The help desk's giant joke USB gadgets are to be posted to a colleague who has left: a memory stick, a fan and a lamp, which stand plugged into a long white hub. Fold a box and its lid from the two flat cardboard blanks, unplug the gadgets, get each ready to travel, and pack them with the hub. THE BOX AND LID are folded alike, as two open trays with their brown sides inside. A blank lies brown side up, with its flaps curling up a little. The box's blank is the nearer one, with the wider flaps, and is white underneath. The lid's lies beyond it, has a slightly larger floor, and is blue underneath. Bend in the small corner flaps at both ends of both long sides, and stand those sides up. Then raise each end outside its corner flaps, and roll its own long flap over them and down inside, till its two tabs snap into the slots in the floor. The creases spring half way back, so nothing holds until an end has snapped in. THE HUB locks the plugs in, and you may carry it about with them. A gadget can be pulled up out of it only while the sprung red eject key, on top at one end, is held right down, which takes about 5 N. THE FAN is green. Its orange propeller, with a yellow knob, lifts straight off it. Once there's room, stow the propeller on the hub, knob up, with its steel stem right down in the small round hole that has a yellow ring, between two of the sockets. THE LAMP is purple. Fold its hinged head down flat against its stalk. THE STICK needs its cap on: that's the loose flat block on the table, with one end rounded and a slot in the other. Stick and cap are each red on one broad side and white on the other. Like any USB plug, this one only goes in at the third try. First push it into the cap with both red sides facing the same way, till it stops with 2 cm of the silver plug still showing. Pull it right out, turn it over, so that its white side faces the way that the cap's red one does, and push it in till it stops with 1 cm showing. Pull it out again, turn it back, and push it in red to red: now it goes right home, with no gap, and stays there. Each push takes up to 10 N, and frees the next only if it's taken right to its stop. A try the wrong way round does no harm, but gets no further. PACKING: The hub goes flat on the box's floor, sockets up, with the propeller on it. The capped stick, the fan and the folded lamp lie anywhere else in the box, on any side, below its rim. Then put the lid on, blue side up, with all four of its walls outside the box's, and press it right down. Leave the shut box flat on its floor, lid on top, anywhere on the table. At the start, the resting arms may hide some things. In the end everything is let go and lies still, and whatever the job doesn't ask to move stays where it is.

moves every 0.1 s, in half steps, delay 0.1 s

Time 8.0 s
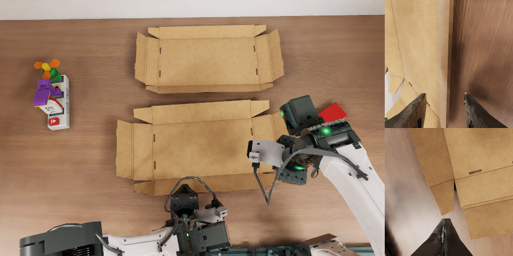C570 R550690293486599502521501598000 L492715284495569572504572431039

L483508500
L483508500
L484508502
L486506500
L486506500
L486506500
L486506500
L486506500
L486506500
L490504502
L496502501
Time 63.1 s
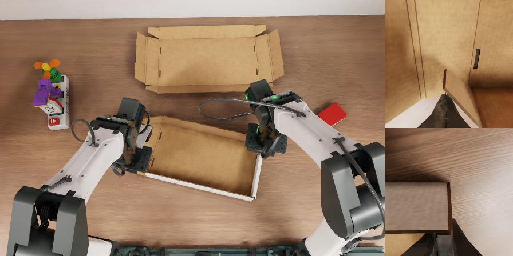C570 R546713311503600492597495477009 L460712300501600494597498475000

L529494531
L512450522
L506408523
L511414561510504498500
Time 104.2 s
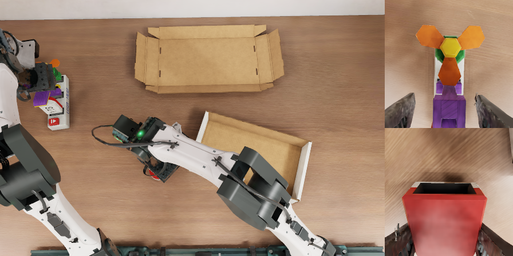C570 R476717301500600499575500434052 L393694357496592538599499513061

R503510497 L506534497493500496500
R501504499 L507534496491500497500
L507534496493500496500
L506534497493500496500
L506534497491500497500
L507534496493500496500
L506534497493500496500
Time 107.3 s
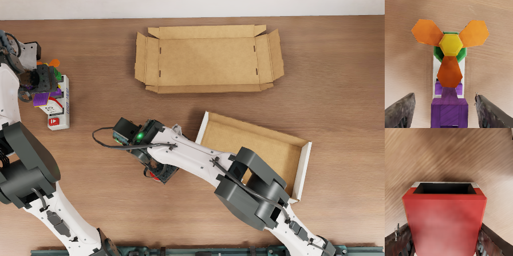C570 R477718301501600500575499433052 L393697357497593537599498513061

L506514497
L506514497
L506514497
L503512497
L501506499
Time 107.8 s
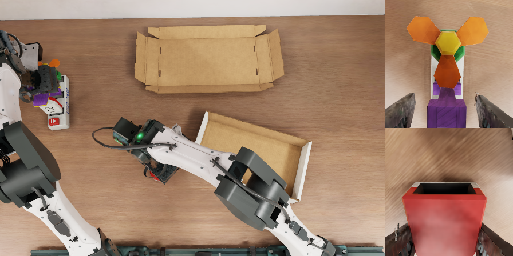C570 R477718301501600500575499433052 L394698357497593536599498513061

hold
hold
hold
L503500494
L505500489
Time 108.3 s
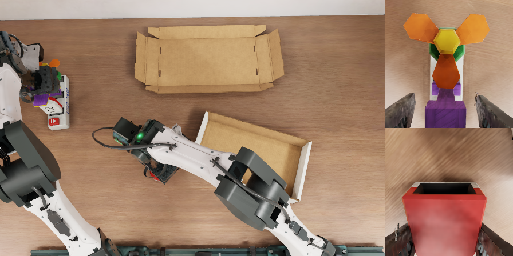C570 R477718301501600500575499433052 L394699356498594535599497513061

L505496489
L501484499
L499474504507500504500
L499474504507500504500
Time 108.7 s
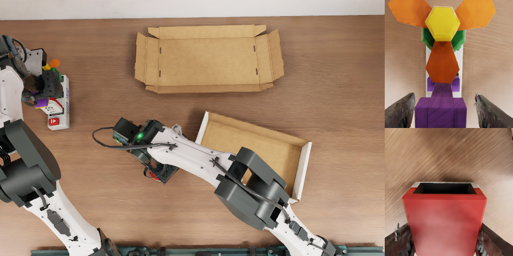C570 R477718301501600500575499433052 L395702355499595533599496513061

L499474504507500504500
L497472503507500504500
L497472503507500504500
L497472503507500504500
L499470504507500504500
L497470503507500504500
L496470504507500504500
L499470504507500504500
L499470504507500504500
L499470504507500504500
L497470503507500504500
L497470503507500504500
L497470503507500504500
L497470503507500504500
L497470503507500504500
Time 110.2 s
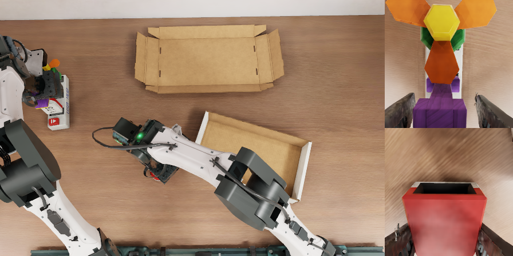C570 R477718301501600500575499433052 L395702354499594533599496513061

L497474506506500503500
L497482503
L497492503
L497494503
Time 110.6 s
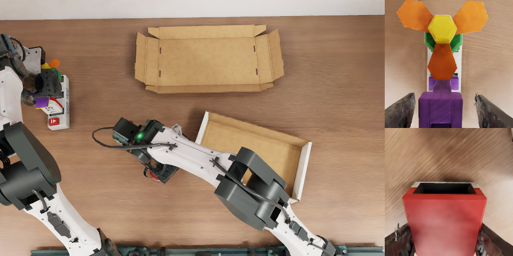C570 R477718301501600500575499433052 L395699355498594535599497513061

L497494503
L497494503
L497494503
L497494503
L497494503
L497494503
L497494503
L497494503
L497494503
L499494504
L500496503
hold
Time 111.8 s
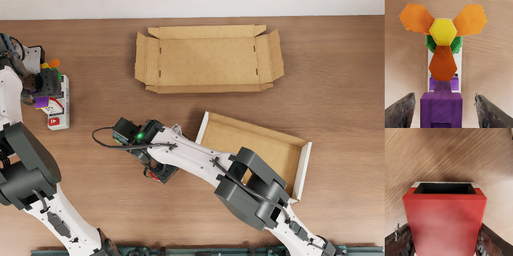C570 R477718301501600500575499433052 L395699355498594535599497513061

hold
hold
R500500500500500500524
R500500500500500500524
R501500499500500500520
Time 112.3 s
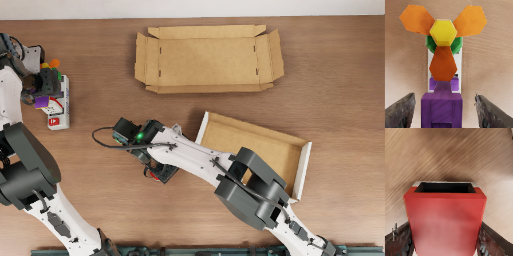C570 R476718301501600500575499433065 L395699355498594535599497513061

hold
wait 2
R510454496
R520408491
R527372495
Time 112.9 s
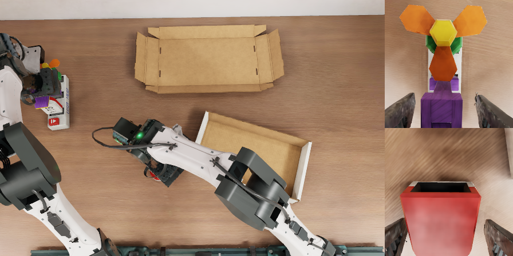C570 R478717300504600498575496433075 L395699355498594535599497513061

R527350504506500511500
R551364508514484514500
R577392507519468512500
R619432506520454505500
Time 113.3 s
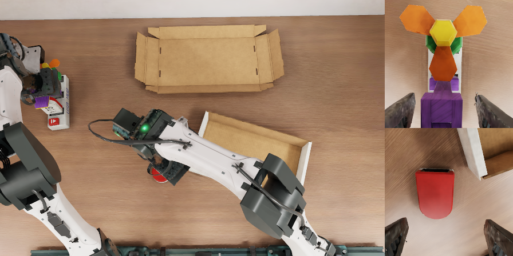C570 R486696298501600501578500438075 L395699355498594535599497513061

R639462509521446501500
R651476507523440497495
R654478504524436495495
R653478503525434497495
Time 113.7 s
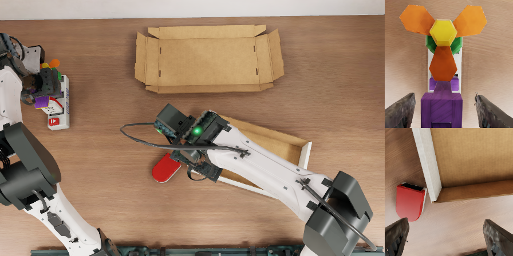C570 R505691298497599510589507456072 L395699355498594535599497513061

R651480502525432497500
R648482499524430495500
R646486496523428494500
R640488493521426495495 L500500500500500500484
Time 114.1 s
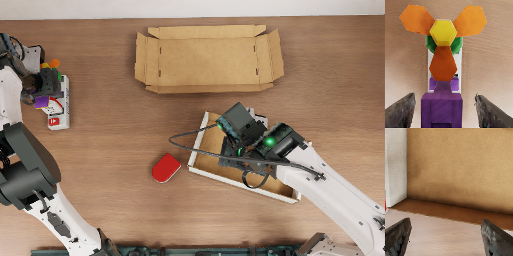C570 R530686300492597522598512482069 L395699355498594535599497513061

R634490491521422495495 L500500500500500500484
R627492489521420498495 L500500500500500500477
R621494487521416498500 L500500500500500500484
R616496484520412500500 L500500500500500500478
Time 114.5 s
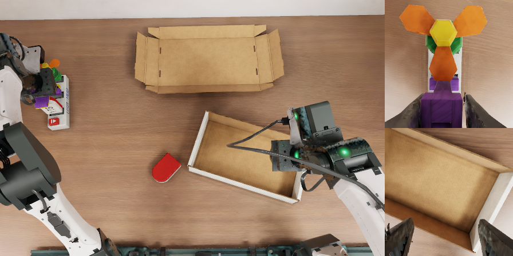C570 R557683301488594531599510508063 L395699355498594535599497513035

R610496481521410501500 L500500500500500500485
R606492488526408502495 L500500500500500500471
R603480500533406504495 L500500500500500500471
R609468511541406504500 L500500500500502500471
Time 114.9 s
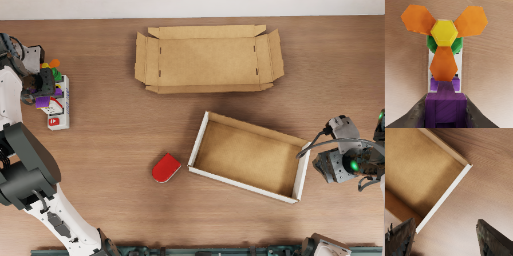C570 R581683297477593528592511537059 L395699355498594535599497514030

R612468514545408502500
R570474517540430499500
R526482517534450497500
R496482510524470498500
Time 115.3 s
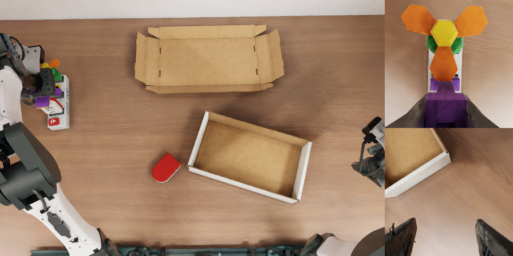C570 R599681297465589529572506569058 L395699355498594535599497514030

R492484509516484501500
R493486507511492503500
R493488507509496503500
R492490506507498504500
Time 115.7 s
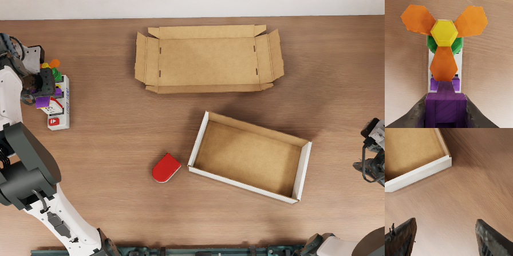C570 R599681298464588530568503574058 L395699355498594535599497514030

R493490504507500504500
R493490504507500504500
R492490506507500504500
R492490506507500504500
R493490504507500504500
R493490504507500504500
R492490506507500504500
R492490506507500504500
R493490504507500504500
R493490504507500504500
R493490504507500504500
R492490506507500504500
R492490506507500504500
R493490504507500504500
R493490504507500504500
R492490506507500504500
R493490504507500504500
R493490504507500504500
R492490506507500504500 L499486507506498503490
R492490506507500504500 L499470516510500504490
R493490504507500504500 L499442513510498504490
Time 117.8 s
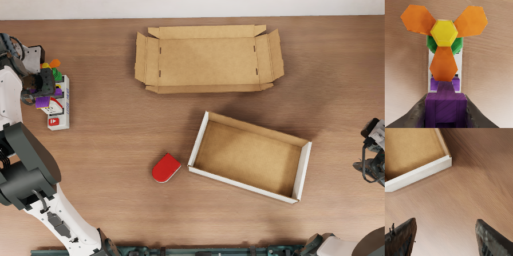C570 R599681298464588530567503574058 L395699355498594535599497513030

R493490504507500504500 L497414511510498504490
R492490506507500504500 L503392511511498505490
R493490504507500504500 L505380518516498507490
R493490504507500504500 L527388515517510508490
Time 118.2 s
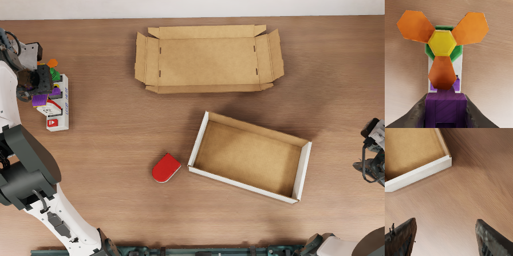C570 R599681298464588530567503574058 L396692353500595532599496513030

R492490506507500504500 L548400508516520507490
R492490506507500504500 L569418497516530507490
R493490504507500504500 L582418493519536507490
R493490504507500504500 L578422492520534505490
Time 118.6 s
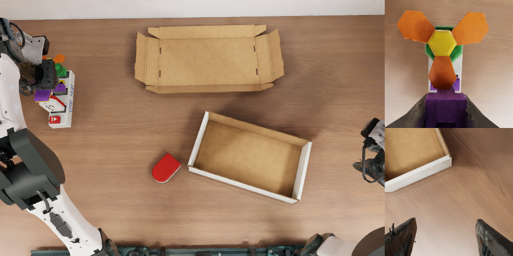C570 R599681298464588530567503574058 L404686353503595531600496502030

R492490506507500504500 L582436484517534503490
R492490506507500504500 L583452480513534501490
R493490504507500504500 L583462477510534501490
R493490504507500504500 L586462477510536501490
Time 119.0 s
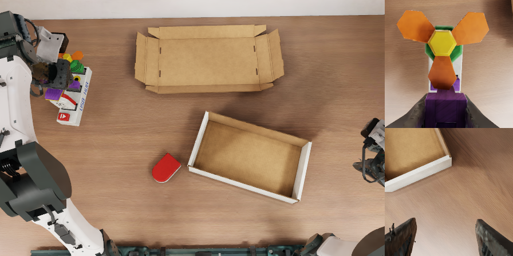C570 R599681298464588530567503574058 L417680351508594534599497484030

R492490506507500504500 L589458477513536501490
R493490504507500504500 L584456476513534501490
R493490504507500504500 L584456476511534500490
R493490504507500504500 L587460476511534500490
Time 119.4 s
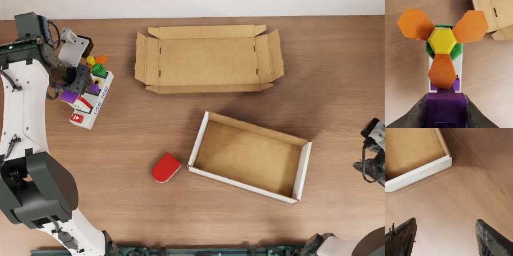C570 R599681298464588530567503574058 L432678348515594532593497464030

R492490506507500504500 L583464475510532498490
R492490506507500504500 L587468473510534498490
R493490504507500504500 L589468472508536497490
R494492503506500503500 L582470473508534497490
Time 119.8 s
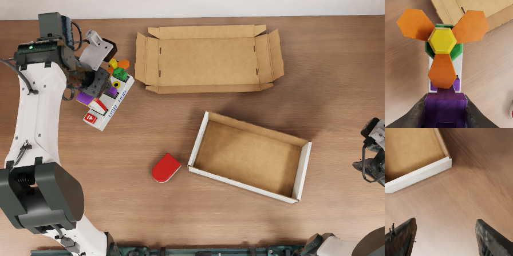C570 R598680298463588531567503574058 L444677345520594529586497450030

R494492503506500503500 L584470470510534496490
R496492501 L586472472511534497490
R496492501 L582472470510532496490
R496492501 L584472470510534496490
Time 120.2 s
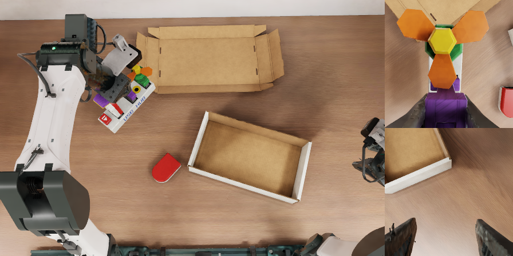C570 R598680298463588531567502574058 L457676342525594525575497434030

R496492501 L586474469508534494490
R496492501 L581476467507532496490
R496492501 L584476467508534494490
R497494500 L584476467508534494490
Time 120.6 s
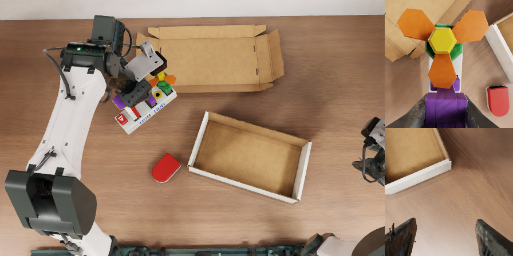C570 R598680298462587532567502574058 L472676337530593519560497420030

R497496500 L580474472508532494490
R499496499 L583474472507534493490
R499496499 L586474474507534493490
L580472483508532491490
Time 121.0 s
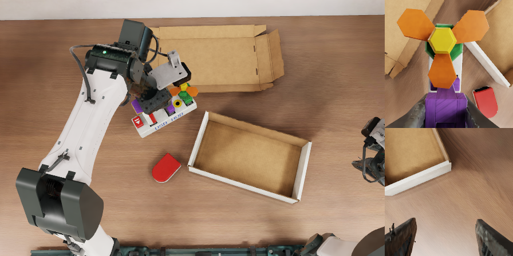C570 R598680298462587532567502574058 L485676332532594513545497411030

L585474487508534491490
L587482487506536491490
L578488489504532493490
L580490486504534493490
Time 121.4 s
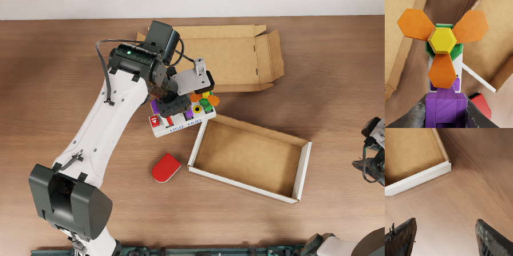C570 R598679298462587533567502574058 L496675329535593508530498404030

L583488486506536491490
L575486489506532491490
L580486486504534490490
L585486482504538490490
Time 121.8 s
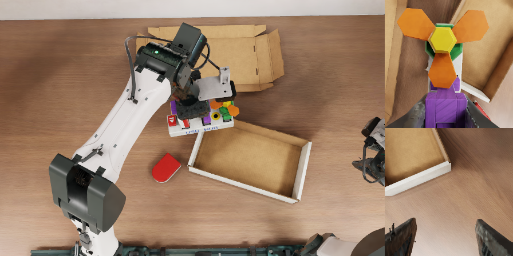C570 R598679298462587533567501574058 L507675326536593502512497401030

L572488489504532490490
L575488486504534490490
L570488485503532491490
L568488488503532491490
